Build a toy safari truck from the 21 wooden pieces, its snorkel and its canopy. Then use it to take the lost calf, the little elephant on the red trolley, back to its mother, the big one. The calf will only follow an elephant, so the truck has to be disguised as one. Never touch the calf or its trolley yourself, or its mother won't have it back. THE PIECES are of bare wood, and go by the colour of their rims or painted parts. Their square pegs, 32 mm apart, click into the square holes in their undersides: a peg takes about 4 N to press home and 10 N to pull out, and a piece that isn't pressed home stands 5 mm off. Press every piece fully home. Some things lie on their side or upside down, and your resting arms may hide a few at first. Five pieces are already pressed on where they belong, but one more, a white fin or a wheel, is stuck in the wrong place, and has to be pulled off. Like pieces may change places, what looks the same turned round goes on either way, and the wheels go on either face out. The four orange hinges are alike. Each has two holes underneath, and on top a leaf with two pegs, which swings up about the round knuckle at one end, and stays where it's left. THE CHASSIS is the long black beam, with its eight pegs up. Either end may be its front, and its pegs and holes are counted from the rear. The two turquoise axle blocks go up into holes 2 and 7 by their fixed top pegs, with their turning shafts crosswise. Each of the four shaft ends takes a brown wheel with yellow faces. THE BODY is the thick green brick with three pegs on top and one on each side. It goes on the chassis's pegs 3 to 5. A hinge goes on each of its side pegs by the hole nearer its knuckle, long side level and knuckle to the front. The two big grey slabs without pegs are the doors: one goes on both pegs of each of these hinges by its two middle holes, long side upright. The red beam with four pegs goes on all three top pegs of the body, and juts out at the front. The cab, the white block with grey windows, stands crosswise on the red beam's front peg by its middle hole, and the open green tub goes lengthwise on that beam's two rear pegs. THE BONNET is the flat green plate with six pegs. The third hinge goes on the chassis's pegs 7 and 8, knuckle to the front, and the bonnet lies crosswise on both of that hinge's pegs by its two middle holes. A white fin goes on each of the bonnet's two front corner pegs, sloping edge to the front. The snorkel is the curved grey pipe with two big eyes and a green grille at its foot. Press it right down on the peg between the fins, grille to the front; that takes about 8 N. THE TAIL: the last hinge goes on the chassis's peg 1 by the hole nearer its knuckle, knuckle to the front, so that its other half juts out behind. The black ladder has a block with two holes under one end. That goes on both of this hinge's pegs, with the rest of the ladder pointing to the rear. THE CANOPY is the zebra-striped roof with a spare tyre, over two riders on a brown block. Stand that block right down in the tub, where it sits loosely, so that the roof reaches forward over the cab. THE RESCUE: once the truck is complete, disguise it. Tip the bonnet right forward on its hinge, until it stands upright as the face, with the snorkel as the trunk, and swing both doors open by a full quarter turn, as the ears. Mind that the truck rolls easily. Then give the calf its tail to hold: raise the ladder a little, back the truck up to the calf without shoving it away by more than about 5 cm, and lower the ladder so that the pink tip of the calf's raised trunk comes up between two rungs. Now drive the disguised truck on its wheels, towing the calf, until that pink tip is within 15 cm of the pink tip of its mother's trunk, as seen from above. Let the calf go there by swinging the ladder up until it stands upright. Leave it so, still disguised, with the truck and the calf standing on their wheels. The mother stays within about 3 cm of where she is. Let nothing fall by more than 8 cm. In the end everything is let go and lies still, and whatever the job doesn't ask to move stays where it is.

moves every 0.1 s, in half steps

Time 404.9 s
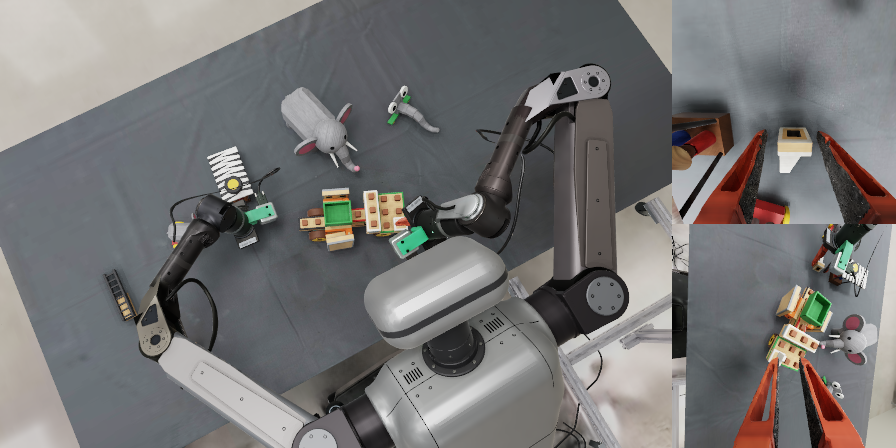C578 R535761304451587509449463578021 L447816314515599506538500407052

R474490497511488506500 L502504501500500500467
R471488498511488506500 L500500500500500500467
R469488499512488507500 L500500500500500500479
R467488498512488507500 L500500500500500500488
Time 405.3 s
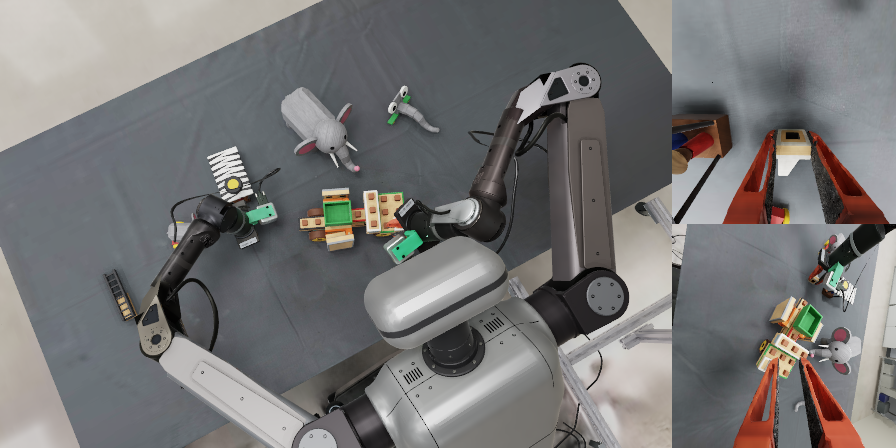C578 R530759303447584510444457571021 L447817314515599506538500407031

R476492498509492505500 L500500500500500500488
R475492500507492504500 L500492500500500500488
R472492501509492505500 L500486500
R468490501511492506500 L498480499
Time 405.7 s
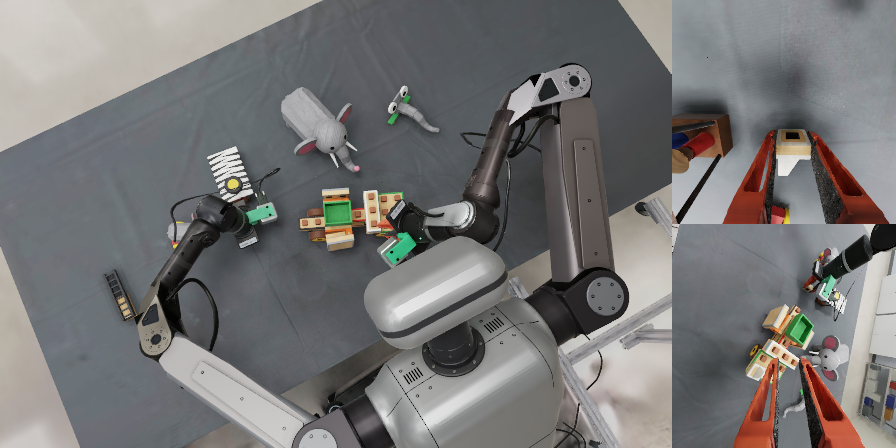C578 R525757303443582512442450564021 L447816314515599507537501407031

R467492498511490506500 L498476499
R467492498511490506500 L498478499
R469494499511492506500 L499478497500496500490
R469494499509492505500 L499476497498494499490
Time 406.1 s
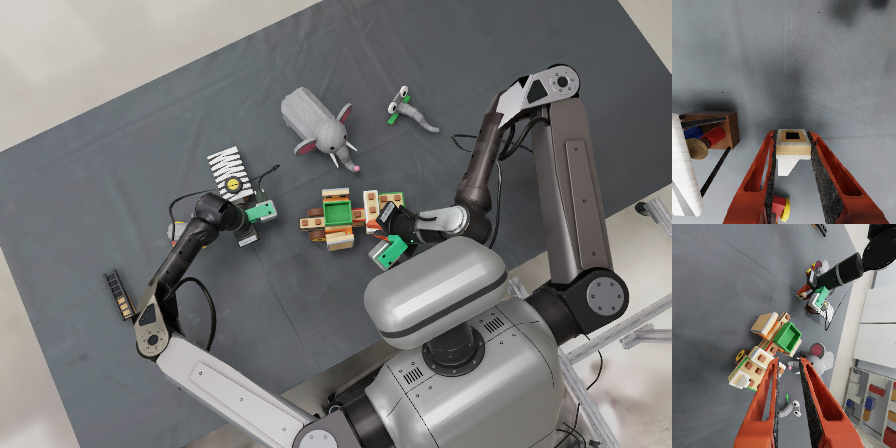C578 R519755303439578514440443556021 L448812315515599507539501408031

R468496496509492505500 L497476496499494497490
R468498496509492505500 L497476496499494497490
R468500496507492504500 L497476496498494499490
R474500497505494503500 L499478497498494499490
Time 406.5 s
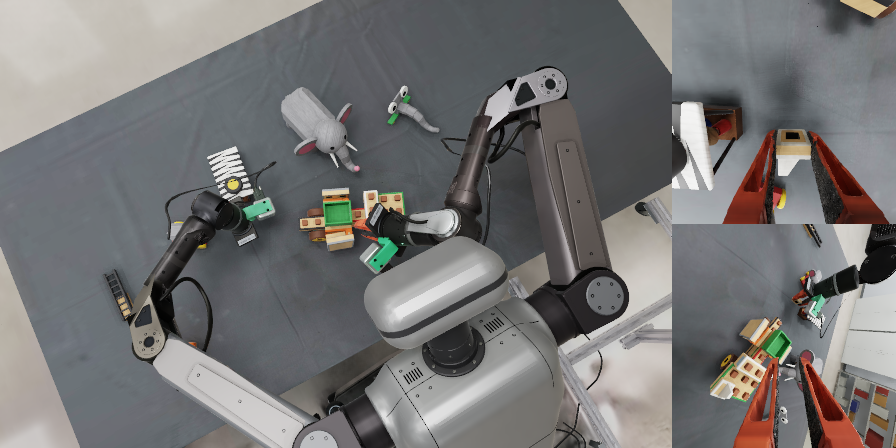C578 R513754302435575515439437549021 L448809314516599507542500409031

R473502499505494503500 L504480497498490499490
R470502500507494504500 L505482496497486496490
R469504499505494503500 L506478497496486495490
R470506497505494503500 L504478497496484495490
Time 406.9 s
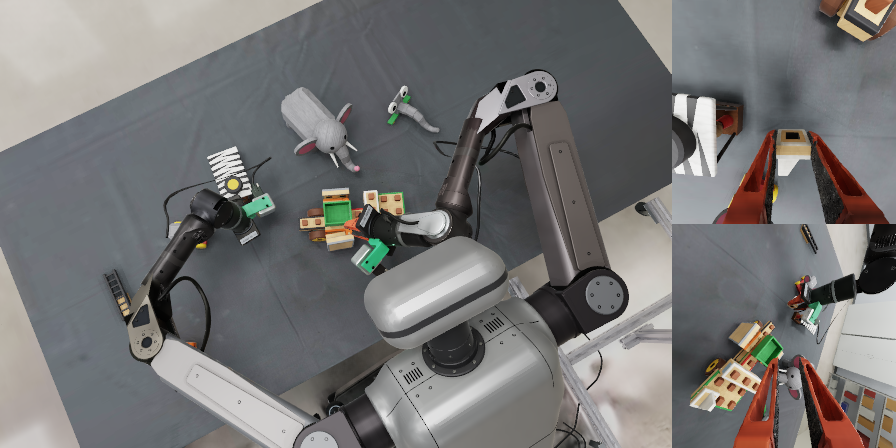C578 R507753303433572516439433543021 L449805314518598507551497414031

R473506499505496503500 L504480497497488496490
R473512499504496502500 L511480497496486495490
R472516501502496501500 L514476496494480494490
R472520501500496500500 L516472495494480494490
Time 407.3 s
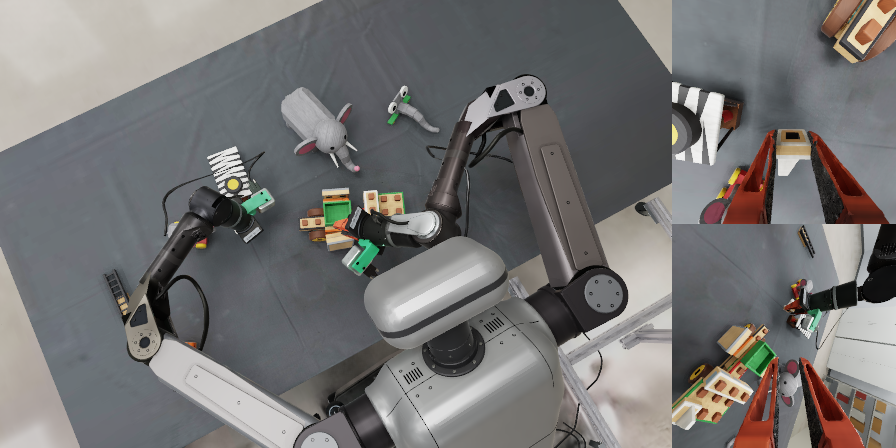C578 R502755303431570516439431538021 L451802314520598506561492421031

R479516500 L514478496496486495490
R485516499 L514480496494488494490
R486516501 L516476495492484494490
R486518501 L520472497492480494490
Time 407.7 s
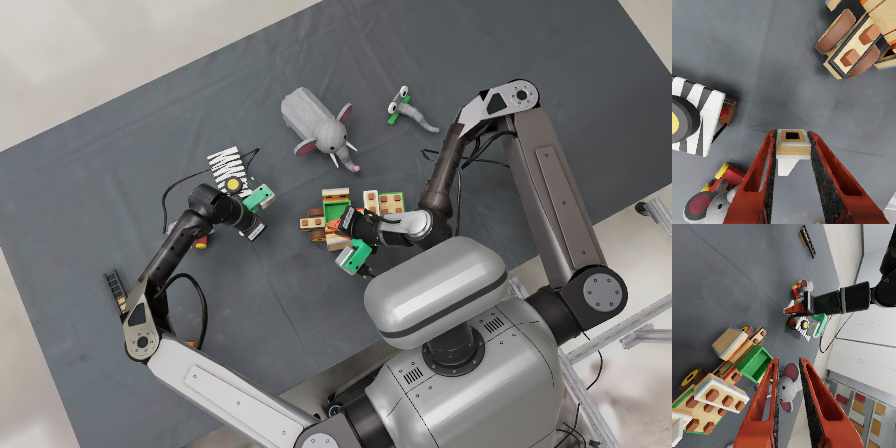C578 R499757303431570516438431538021 L454798313524597505570486430031

R490516502 L517478498496486495490
R494510499 L520480497493488496490
R497506501 L522478496491484495490
L524474497492482494490
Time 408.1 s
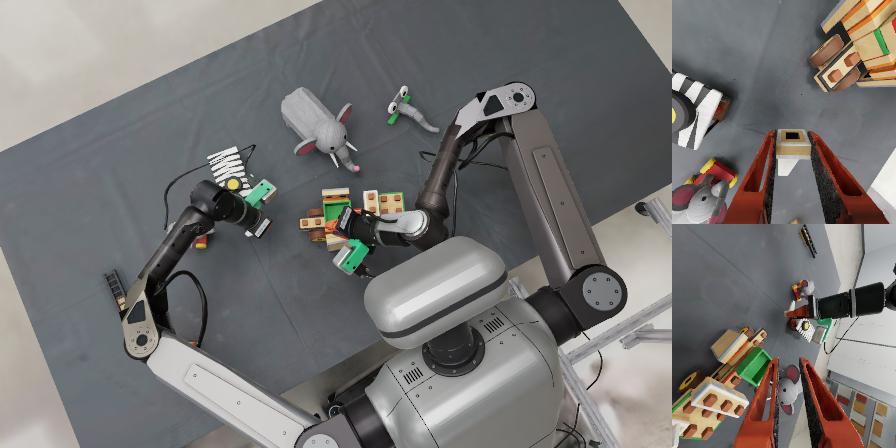C578 R498758303431571516438431538021 L458794313527596503577480439031

L522478498494486494490
L520480497493486496490
L524478497491486495490
L527474496489486494490
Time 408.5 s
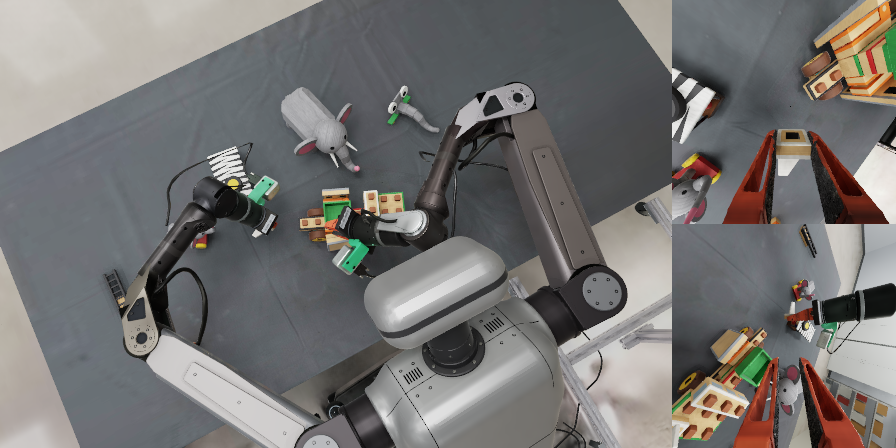C578 R498758304431571516438431538021 L461791313530595501582475448031

L522478496491486495490
L522480496493486496490
L523480494491484495490
L525476495489484494490
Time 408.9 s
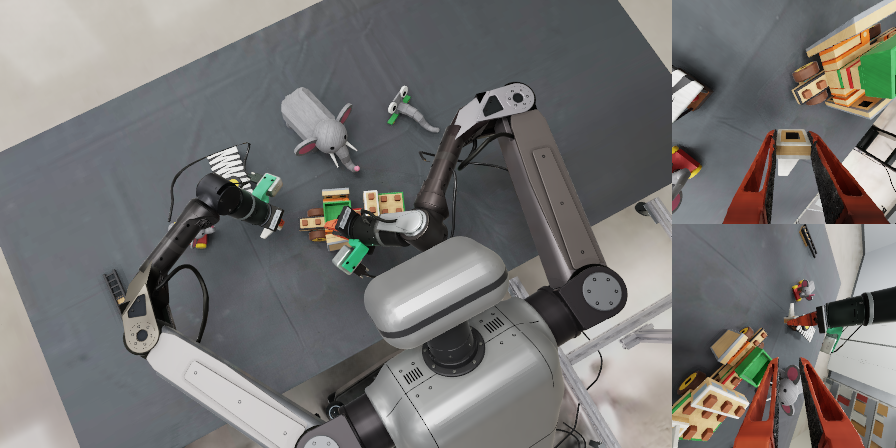C578 R498758304431571515438431538021 L466787312534594499587468462031

L522478496491488495490
L522480496490488497490
L525480495488484498490
L527478496488484496490
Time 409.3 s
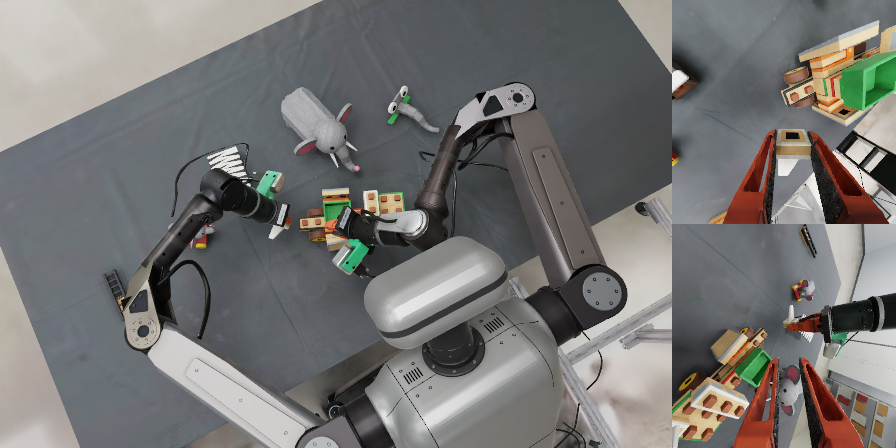C578 R498758304431571515438431538021 L471784312537593496590463475031

L522480496490490497490
L521482495490488497490
L524480497488484498490
L525478495486484497490
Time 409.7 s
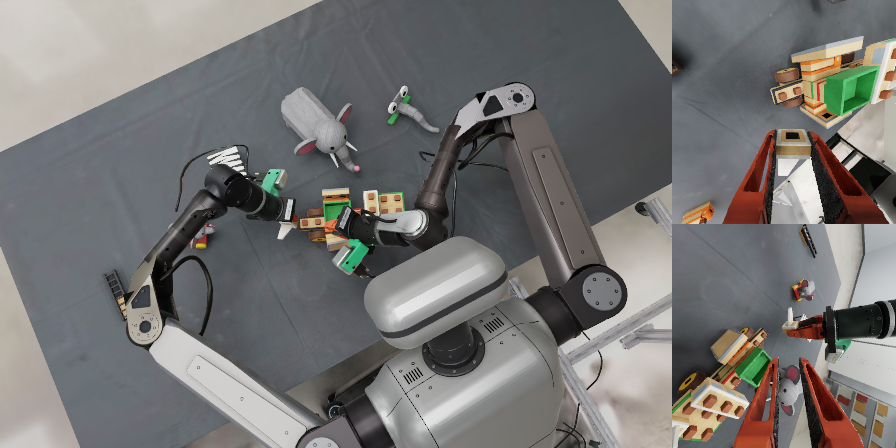C578 R498758304431571515438431538021 L475781311540591493591460487031

L520482497490490497490
L520484497490488497490
L521482495488482498490
L524478497486482497490
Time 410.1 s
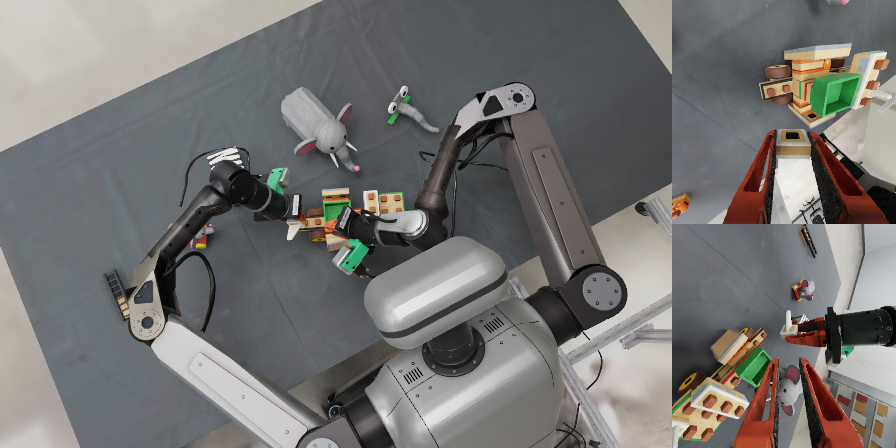C578 R498758304431571515438431538021 L479778311542590491590457499031

L517484498489490499490
L514486499489490499490
L515486497488486498490
L517484498488486498490
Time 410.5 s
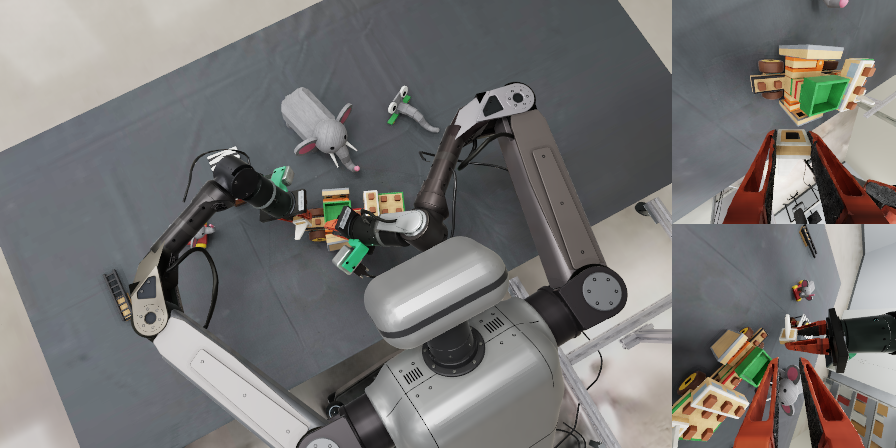C578 R498758304431571515438431538021 L483776310545588488589456511031

L515486497489488499490
L514486496488488501490
L513486498488488501490
L513488498489490499490
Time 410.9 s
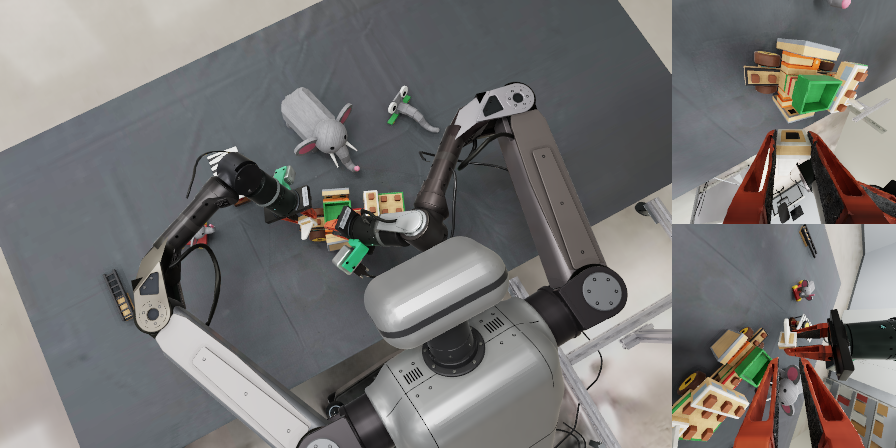C578 R498758304431571515438431538021 L486774310547587485587457523031

L511488497491490500490
L508490498491490500490
L505492498494494499490
L505492498494494499490
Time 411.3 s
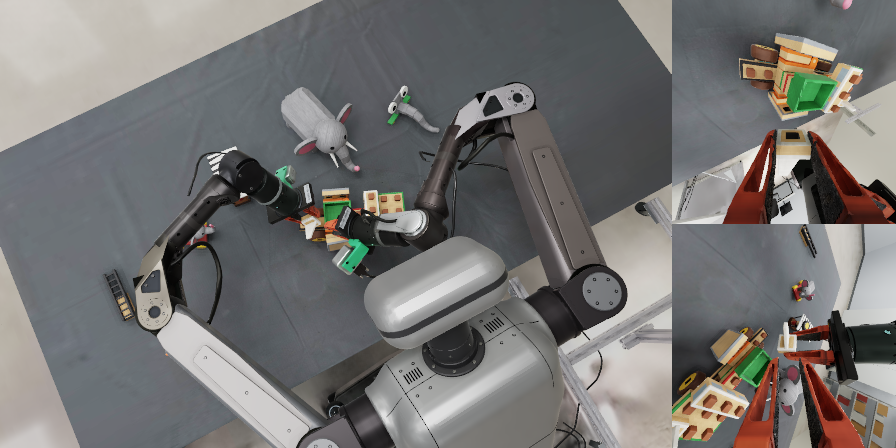C578 R498758304431571515438431538021 L488773310549586483585457531031

L506492497491492500490
L506492497491492500490
L505492498493492501490
L505492498493494501490
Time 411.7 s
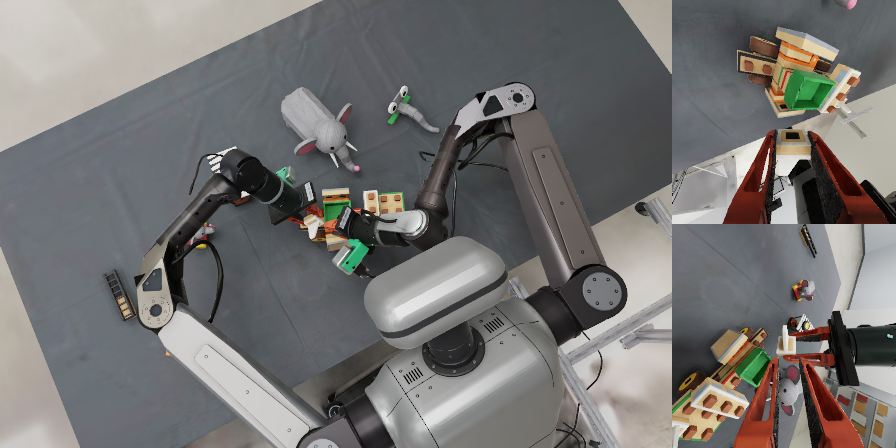C578 R498758304431571515438431538021 L489772310550585482583459538031

L504492497494494499490
L505492498494494499490
L504494497496494500490
L503494499495494502490
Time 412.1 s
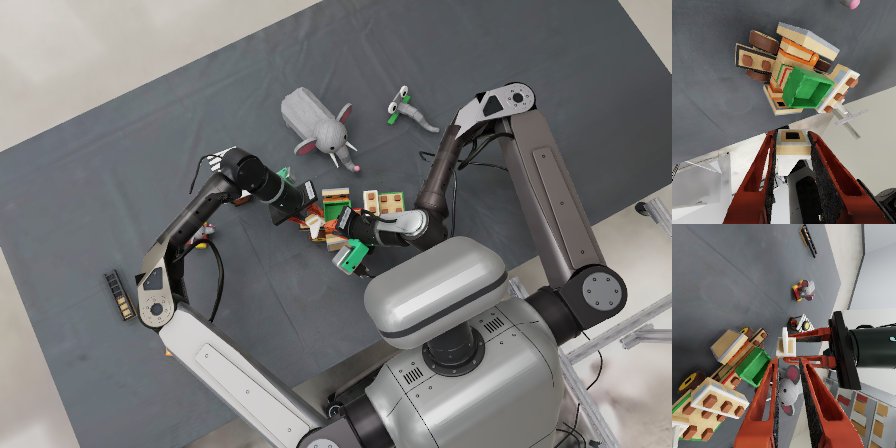C578 R498758304431571515438431538021 L490771310551584481581460542031

L504494497493492501490
L505492498492492498490
L503492499492492498490
L503494499491492500490
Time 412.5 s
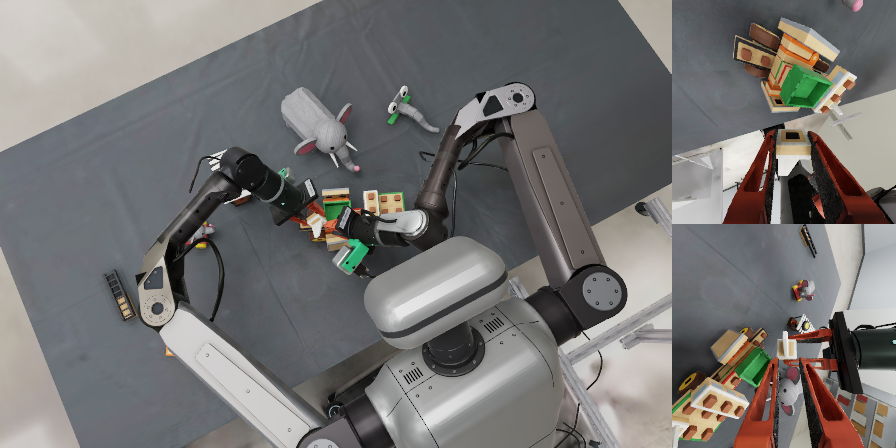C578 R498758304431571515438431538021 L491770310553582480578462549031

L505494498491492500490
L505496498493492501490
L504496497489488499490
L504496497483484498490
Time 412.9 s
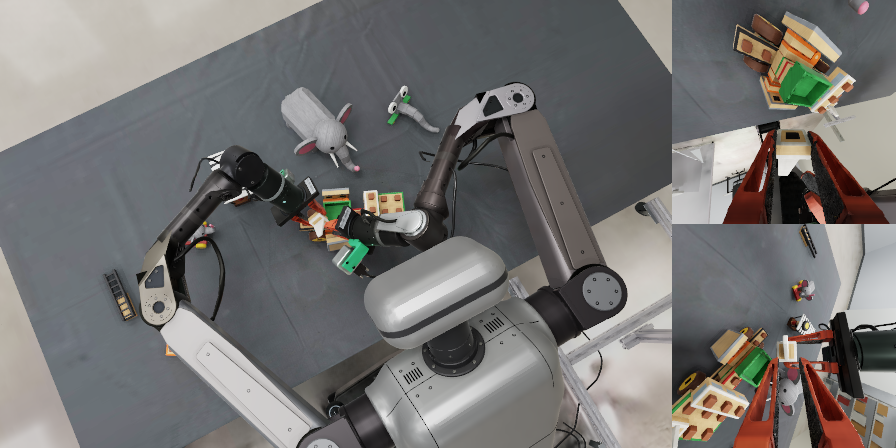C578 R498758304431571515438431538021 L491769310555581479574465558031

L501496498489488499490
hold
L500498496
hold
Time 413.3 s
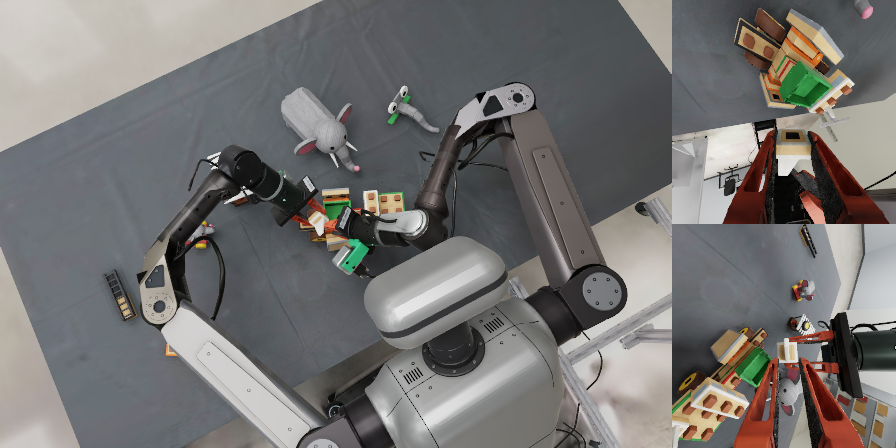C578 R498758304431571515438431538021 L492769310556580478572467561031

R496506503504498502500
R493512505
R494518503502498501500
R493516505
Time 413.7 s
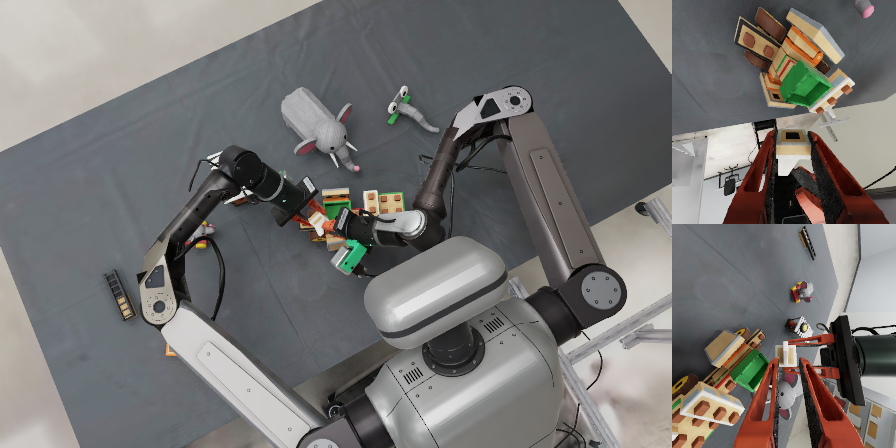C578 R496760304429569515438429535021 L492769310556580478572467562031

R495516504502500501500
R494514503
R495514502
R494510503
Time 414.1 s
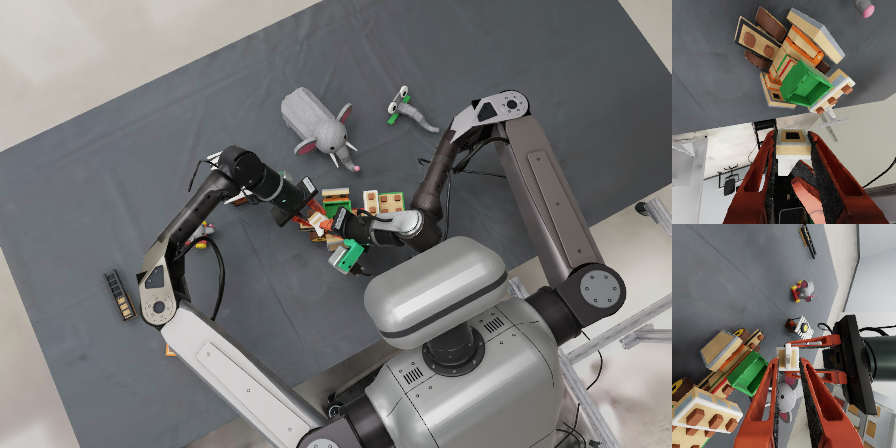C578 R495762305429569516439429535021 L492769309556580478572467562031

R494508503502500501500
R495508502
R496508500
R497508501
